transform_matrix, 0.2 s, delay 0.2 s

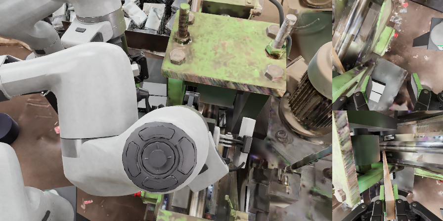R 438 -230 439, 25 49 -83, -28 -79 -55, 15. L 294 -125 409, 6 -34 -94, -98 -18 0, 74. Camera 347 -490 974, 7 48 -87, 99 -14 0
right matrix: 0.927 -0.276 0.254 0.438 -0.369 -0.787 0.495 -0.230 0.063 -0.552 -0.831 0.439; gripper: 0.015
left matrix: 0.167 -0.984 0.059 0.294 -0.925 -0.177 -0.337 -0.125 0.342 0.002 -0.940 0.409; gripper: 0.074

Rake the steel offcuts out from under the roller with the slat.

right matrix: 0.939 -0.303 0.162 0.436 -0.344 -0.845 0.410 -0.247 0.013 -0.441 -0.898 0.459; gripper: 0.000
left matrix: 0.167 -0.984 0.060 0.294 -0.925 -0.177 -0.337 -0.125 0.342 0.001 -0.940 0.409; gripper: 0.075
